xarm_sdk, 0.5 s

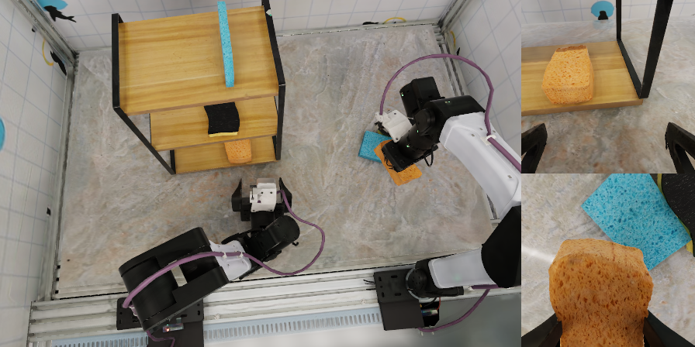R 287 -283 104, 4 1 -100, 41 -91 1, 41. L 273 43 61, 95 -5 -31, -6 -100 -3, 95. Camera 28 58 873, 32 -2 -95, -9 -100 -1
right.set_servo_cartesian([286.7, -283.4, 104.2, 179.5, -2.1, 23.9])
right.set_gripper_position(366)
left.set_servo_cartesian([272.9, 43.4, 60.6, -175.1, -71.7, -8.4])
left.set_gripper_position(841)

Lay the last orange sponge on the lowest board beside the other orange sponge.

right.set_servo_cartesian([320.8, -211.3, 105.0, 182.4, -0.1, 7.2])
right.set_gripper_position(270)
left.set_servo_cartesian([260.0, -11.3, 82.6, -170.0, -72.6, -15.2])
left.set_gripper_position(848)
